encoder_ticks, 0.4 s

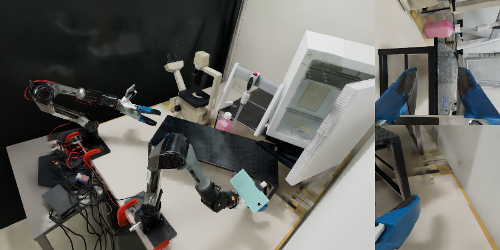R joints -50 96 -31 -48 -43 162, 390 -521 77, 89 -27 -37, -30 -95 -1, 63. L joints 5 48 -12 74 -42 -3, 278 85 172, 74 -62 -27, 14 -25 96, 63. Camera -272 -663 862, 58 54 -61, 74 -66 12
1479,3141,1691,1507,1558,3891,63,2110,2598,1913,2890,1571,2013,63

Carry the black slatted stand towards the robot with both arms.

1489,3156,1681,1525,1559,3879,62,2085,2614,1914,2847,1586,2045,63
